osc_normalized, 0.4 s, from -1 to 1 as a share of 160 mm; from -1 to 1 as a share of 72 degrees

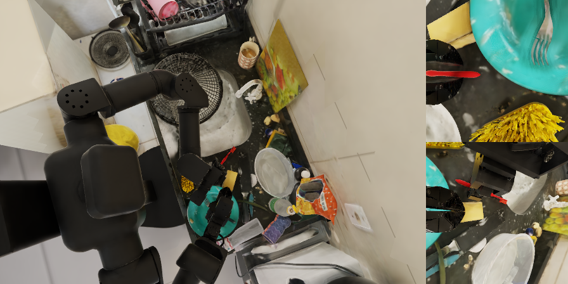R 315 -137 93, 48 47 -74, 71 -71 0, 0. L 314 -43 15, 15 9 -98, -57 82 -1, 21. Camera 275 -78 1158, 5 14 -99, 94 -35 0

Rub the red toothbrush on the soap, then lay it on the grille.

[0.000, 0.000, 0.000, 0.000, 0.000, 0.000, 1.00, 0.002, 0.003, -0.005, -0.002, -0.002, 0.001, 1.00]
